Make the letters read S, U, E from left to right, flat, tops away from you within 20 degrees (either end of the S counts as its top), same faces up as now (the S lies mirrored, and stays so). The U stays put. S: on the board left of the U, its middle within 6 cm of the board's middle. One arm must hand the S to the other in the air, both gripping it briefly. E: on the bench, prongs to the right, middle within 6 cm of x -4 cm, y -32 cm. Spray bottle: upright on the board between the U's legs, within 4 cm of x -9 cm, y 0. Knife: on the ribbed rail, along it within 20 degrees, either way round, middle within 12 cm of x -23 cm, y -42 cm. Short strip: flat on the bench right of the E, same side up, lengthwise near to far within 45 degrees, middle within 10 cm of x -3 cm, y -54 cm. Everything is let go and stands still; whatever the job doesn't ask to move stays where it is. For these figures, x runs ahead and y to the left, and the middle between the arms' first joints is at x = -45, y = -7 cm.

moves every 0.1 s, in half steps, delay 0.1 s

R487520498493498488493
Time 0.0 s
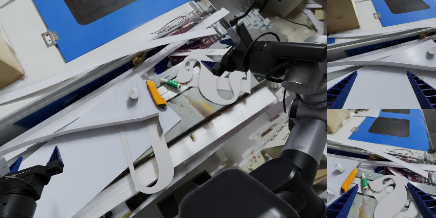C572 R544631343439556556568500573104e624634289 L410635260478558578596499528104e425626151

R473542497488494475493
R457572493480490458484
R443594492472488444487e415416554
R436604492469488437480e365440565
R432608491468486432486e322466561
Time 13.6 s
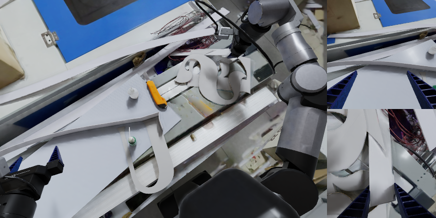C572 R580682374482597514526491596048e601612301 L410635260478558578596499528104e425626151

R556474470503514495490
R557472461504520493490
R550464445507524490490
R545460434508530488490
R539456423509528489490
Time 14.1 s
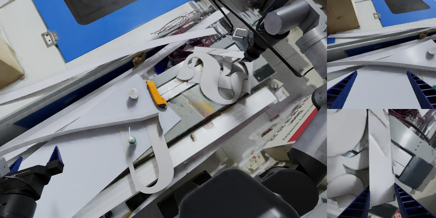C572 R595675364492598520545485588048e619604290 L410635260478558578596499528104e425626151

R537456417510526488490
R541454412510520488490
R541454412511514490490
R550468413510510492490
R554482413509504494490
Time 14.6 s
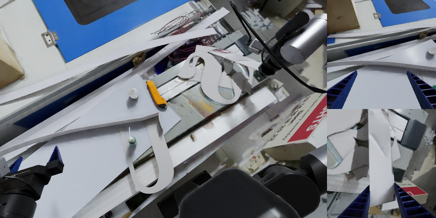C572 R607664343507595529561473575048e636598271 L410635260478558578596499528104e425626151

R553494422508502495490e539480404
R545500434507502497490e526478409
R533500453
R520496470501502498490
R508496488
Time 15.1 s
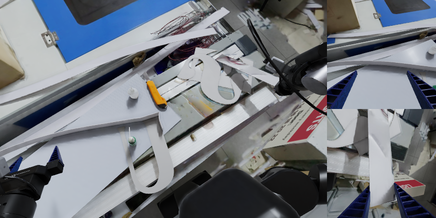C572 R619663326511594533562468572048e645595252 L410635260478558578596499528104e425626151

R502496497
hold
hold
hold
hold
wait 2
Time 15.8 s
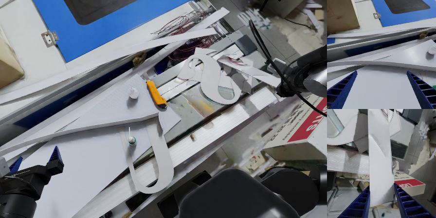C572 R620662325511594533562467571048e645595249 L410635260478558578596499528104e425626151

hold
R496512502510510507490
R493526503517522514490
R493546500521540519490
R493558500526554522490
R493564493523560513490
R493564488517566506490
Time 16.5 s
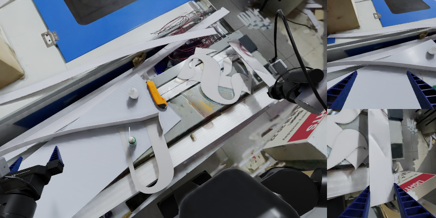C572 R619671327513587548587466537048e646595246 L410635260478558578596499528104e425626151

R488562490514562504490
R493558488513562502490
R497558491509544501490
R499558494506530499490
R506550494504520498490
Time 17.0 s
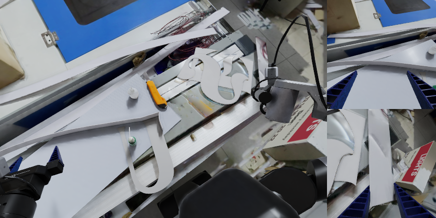C572 R617685325535581547594469485048e641597263 L410635260478558578596499528104e425626151

R505540496501512498490
R505522496500506500517
R503508499498502499517
R503504499500500500514
hold
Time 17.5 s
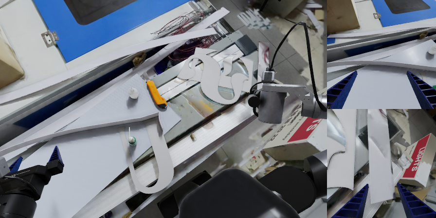C572 R618691325539580546592468477062e638599269 L410635260478558578596499528104e425626151

R502502497
hold
hold
R497476493
R490450489
R450438515493502510508
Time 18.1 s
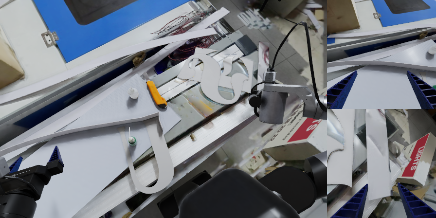C572 R618688323539580544592468477063e638599269 L410635260478558578596499528104e425626151

R413440534482506520508
R387456563479508529515
R380476574475510531511
R380484574472512532516
R378484573472514532511
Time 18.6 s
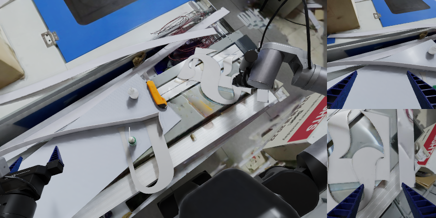C572 R593679332523594523596482477083e628601282 L410635260478558578596499528104e425626151

R384486572472514532515
R385488570474512533510
R407510559484510521507
R427532546493508510500e417542536
R455532525
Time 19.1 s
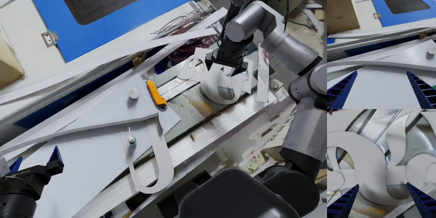C572 R565680348501600501596499471102e604607299 L410635260478558578596499528104e425626151

R474524514
R488510507
R496504502
hold
hold
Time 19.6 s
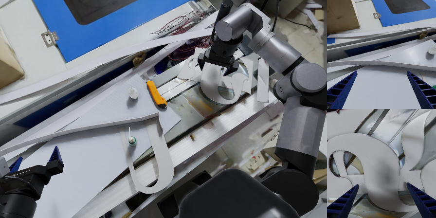C572 R560684350500600499595500470103e597612302 L410635260478558578596499528104e425626151

R498504503
R499508504
R499512504
R499512504
R499514502
R499510502
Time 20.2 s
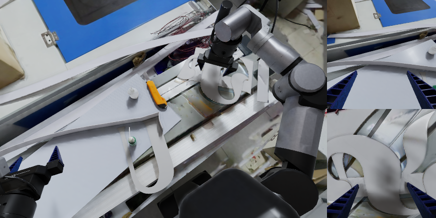C572 R560686351500600500595500470103e596613302 L410635260478558578596499528104e425626151

R500510500
R499512502
R500514500
R500510500
R500510500
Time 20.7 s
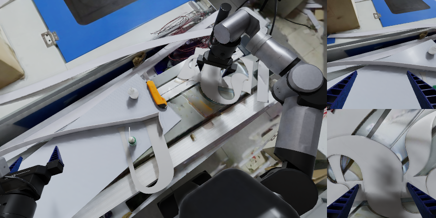C572 R560689352500600500595500470103e596614302 L410635260478558578596499528104e425626151

R500512500
R500514500
R500500500
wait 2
R498498499
R498496499
R497496501
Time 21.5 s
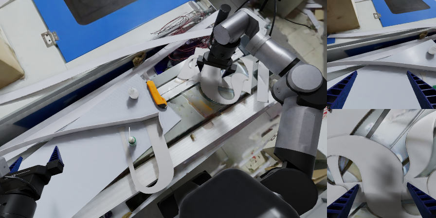C572 R560690351500600500595500470103e596614302 L410635260478558578596499528104e425626151

hold
hold
R500498500500500500460
R500498500500500500460
R500498500500500500460
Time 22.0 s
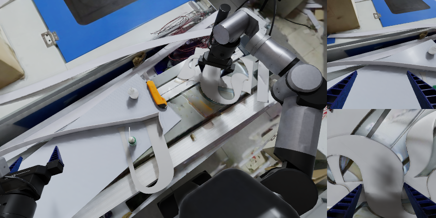C572 R560689351500600500595500470087e596614302 L410635260478558578596499528104e425626151

R500498500500500500460
R500500500500500500460
R500500500500500500460
R500474500
R500450500
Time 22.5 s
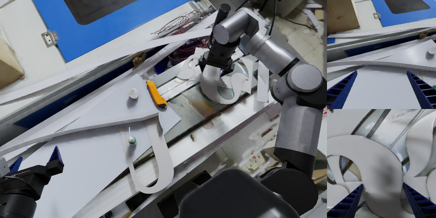C572 R560689351500600499595499470085e596614302 L410635260478558578596499528104e425626151

R498462503
R498486503
hold
hold
hold
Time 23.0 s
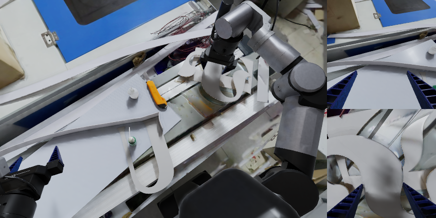C572 R561683352500600500595499470085e596611302 L410635260478558578596499528104e425625151

hold
R489486488502504504490 L513502502502490489500
R478474479503506507490 L525502502501478479500
R464454464503508509490 L544504505502466468500
R451440451505510510490 L555506507503454459500
R443428444507512514490 L562508507502452456500
R439426439507512514490 L565508507503452454500
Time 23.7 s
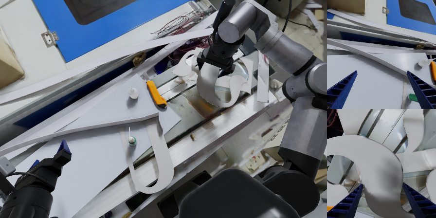C572 R552673343493600503592507461085e602606299 L420636261472563572578471556104e426613153

R436434437507512514490 L563508505502450453500
R428442434506510513490 L561508506502450453500
R422460433505510510490 L554508504502448456500
R415472433505508510490 L559510505502448453500
R412482430506506509490 L562508507503450454500
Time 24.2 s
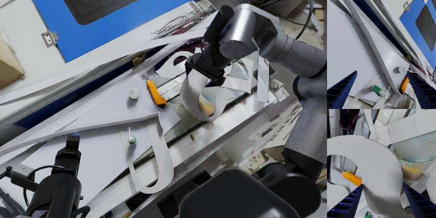C572 R534659326483598509584519450085e604600297 L437638262471574560522444580104e441579156

R411484432506506509490 L561506509505450453500
R412484430506506509490 L561506509505450453500
R412484433506508509490 L560504511505450453500
R411484432503506509490e437500512 L563504510505450453500
R411486432503506509490e430502509 L563504510505448453500
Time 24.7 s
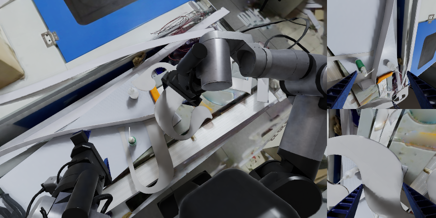C572 R511654309476596515577528443085e593597298 L454640264481584551457446572104e452567165

R417488434503506509490 L576508523504454457500
R422486437505506508490 L587512538504460462500
R436488451506506506490 L581518548501478479500
R449492462504504505490 L572520554501494496500
R466496475 L553514539
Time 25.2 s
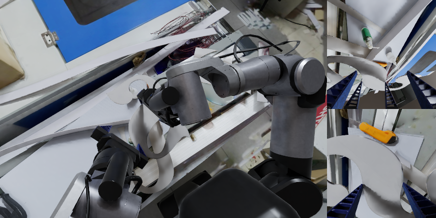C572 R491651294471593520571535440085e577595298 L474643273490587549421463550104e463559175

R477496485501502503490e476510501 L534508525
R491498496e488512504 L516504513
R497502498 L506502506
L501500503
hold
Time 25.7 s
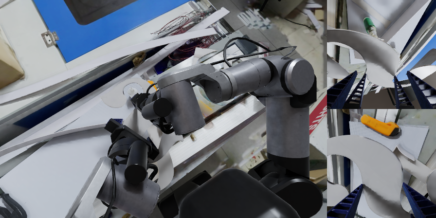C572 R487651291470593521570537439085e572596298 L480645277490587549421463550104e470557183

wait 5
L499516509
L495534518
L491540518
L491534513
L496518507497500501460e489506517
L497506501500500500460e487506506
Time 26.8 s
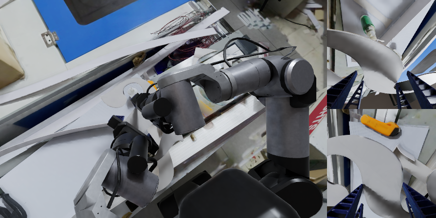C572 R487651291470593521570537439085e572596298 L480651281490587549422463550097e472558189

L500500500501500498460
L501500498500500500460
L500500500500500500460
L500500500500500500460
hold
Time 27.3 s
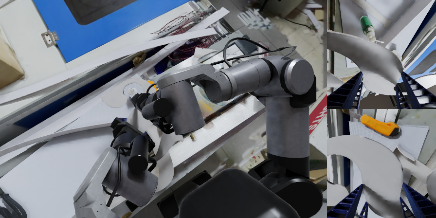C572 R487651291470593521570537439085e572596298 L479652281490587549422463550080e470558190

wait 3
R500498500500500500520
R500498500500500500520
R500500500500500500516
hold
hold
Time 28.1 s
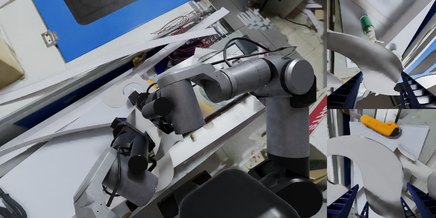C572 R487651291470593521570537439103e573596298 L479652281490587549422463550080e470558190

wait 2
R516482501
R531464504
R525488535501474491489 L478500486498500499490
R513526561499448483489 L458500473496500495490
R506552578495446478482 L424502455494500491490e405534448
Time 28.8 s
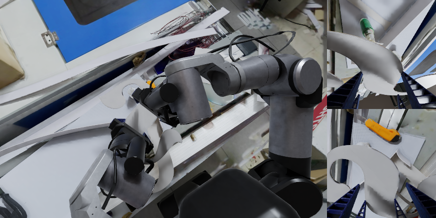C572 R492648296471594518581534452095e574596298 L477652280491587548422464551080e466560187

R502560578496444476488 L402504441492500490490e388552430
R502568578495442475483 L392506434492498487490
R504572574495442475489 L392504434493498486490
R507578567496446476486 L388504434493498486490
R509584559498446477491 L390500435492498487490
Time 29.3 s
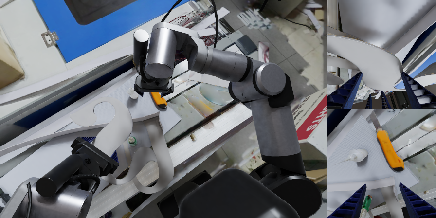C572 R492664315486599503599514506069e562606298 L451653264500591541420475554080e442574170

R511576545498456482491 L390508438492498487490
R512564536498466484495 L390516438494498487490
R510544525499478487500 L395540438494496487490
R507528514498488492500 L400556442493496488490
R503510509499494497500 L402568441490498489490
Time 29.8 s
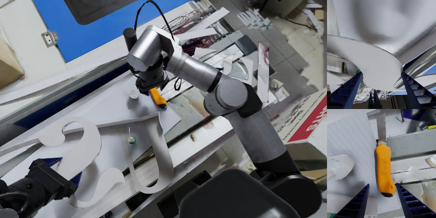C572 R494679324500600499591501540058e545613292 L424658247510593535418487556080e431591158

R502504504 L402572441490498489490
L402574441492496490490
L402572441492496490490
L429572456492496495490
L453572469494496498490
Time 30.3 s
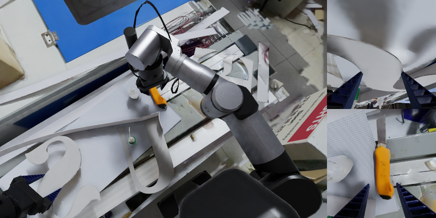C572 R495680325500600499591500542058e542614290 L401676234519594530418498557080e429593165

L481554485
L491538492
L499516502
Re501490498 L500504500
Re501490498
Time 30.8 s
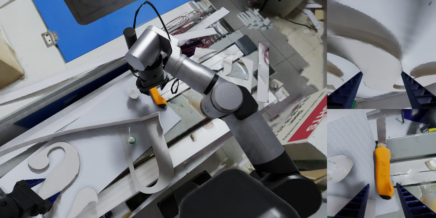C572 R494680324500600498591500542058e542614290 L397686231519594528417500556080e427595170

R506498509
hold
hold
hold
hold
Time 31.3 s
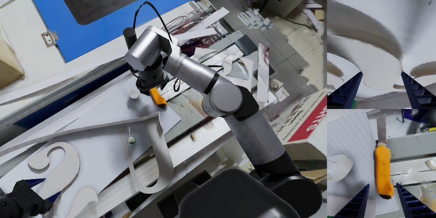C572 R495680325501600499591500542058e542613290 L397686231519594528417500556080e427595170

hold
hold
hold
hold
R501520498 L501508503504498498490
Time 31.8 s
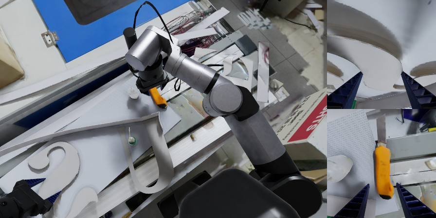C572 R495680325501600499591500542058e543613290 L397686231519594528417500556080e427595170

R505542496 L501516503508498495490
R509550494 L499520497509498494490
R505542496 L498518496509498494490
R501524498500502500460 L498510496504500498519
R503510499501502498460 L498504496500500500519
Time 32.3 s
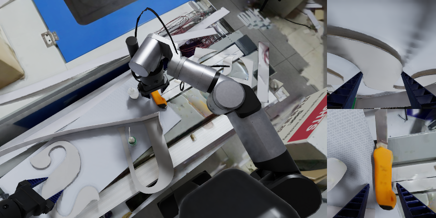C572 R495688324500600499591500541051e546616293 L397689231523591535417500556081e426598169

R503502499500500500460 L498500499500500500515
R503502499500500500460
R502502501498500499460
R500504500498500499460
hold
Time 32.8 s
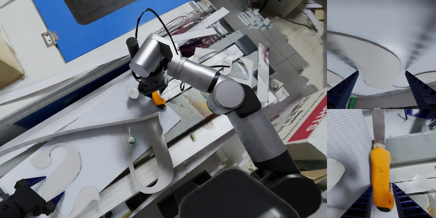C572 R495689324500600499591500541041e546616293 L397689231523591535417499556097e426598169

R502482497 L495480497
R504462493 L492458495
R502448494 L489450495
R500450493 L491454496
R499472497 L494474498
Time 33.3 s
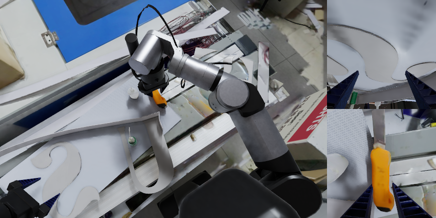C572 R496682323501600499591499541041e547613293 L396681230523591534417500556097e426597168

R498490499 L496492499
hold
hold
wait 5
R525498490500514500490 L502480497493510507500
R549500480500528500490 L506458494487522516500
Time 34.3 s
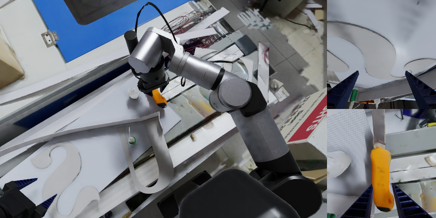C572 R497680323501600499592500538041e551611294 L395679229522592533418500557097e427595168

R588506464501544498490 L511422502483538527500
R610508448500556500490 L511400498478548533500
R626508446500560500490 L511388502476554537505
R626508442498560499490 L511390498473554537505
R629508441498562499490 L510404499479548532500
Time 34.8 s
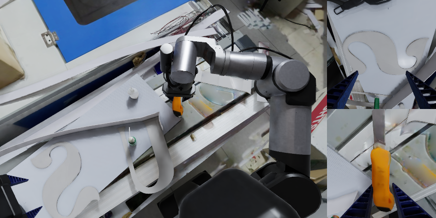C572 R522680313500600500599500488041e584606301 L397657227504600507446496584100e432585171

R630510444498564499490 L509418501483540527500
R628510443499564497490 L507446500488526518500
R629508441499564497490 L507464504492518512500
R626510442498564499490 L503484499497508505500
R628514443498566499490 L501492503
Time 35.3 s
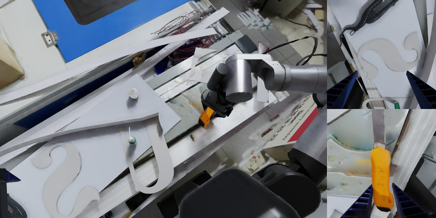C572 R555680300499600500573500432041e618600290 L398642226487599496470500595102e438577174

R591552456498546499490
R554588473498526499490
R526584481497510498490
R510566488
R500546493 Le509490504
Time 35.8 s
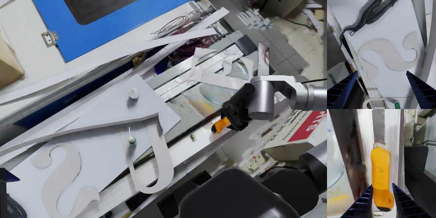C572 R571695293500600500550501413041e633600277 L398642226487599496471500596102e438577174

R503536492 Le509490504
R503520495499500502514
R503508495497500501512
R502502497498500499509
R502502497
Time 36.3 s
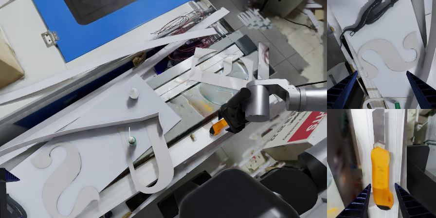C572 R571701293499600499550500413052e632601279 L398642226486599496471500596102e439576175

hold
hold
hold
hold
R501476498
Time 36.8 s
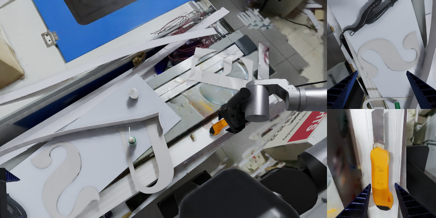C572 R571701293499600499550500413052e632601279 L398642226487599496471500596102e439576175

R500450500
R495410511
R497384515504496501500
R503414572510476499500
R509456618511458498500
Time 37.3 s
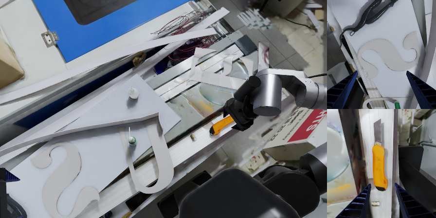C572 R573683295501600499555499416052e634599276 L398642226486599496471500596102e439576175

R515482634509456494505
R517490635510454495505
R521496633509454494506
R522498631510454492500
R519498632509456494500
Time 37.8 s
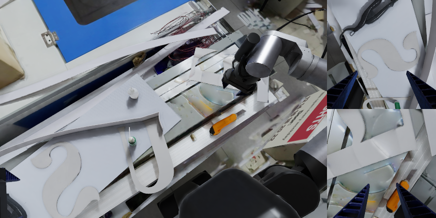C572 R577679328504599510587501450058e625601285 L398642226486599496471500596102e439576175

R520500630509458494500
R519520603505476496500e459534538
R515538576501492498500e464540534
R508536546
R503524528
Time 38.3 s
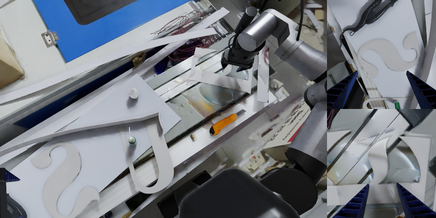C572 R581683354505599515597499475059e615607294 L398642226486599496471500596102e439576175

R500510514
R501504506
hold
hold
hold
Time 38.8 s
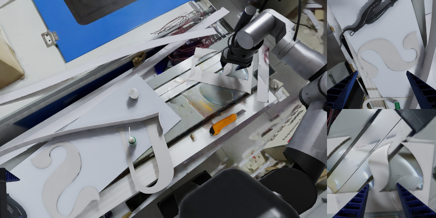C572 R581686357505599515597499475059e613609296 L398642226486599496471500596102e439576175

R499504502
R498510503
R499512504
R501512503502498501500
R501512503
R502508501
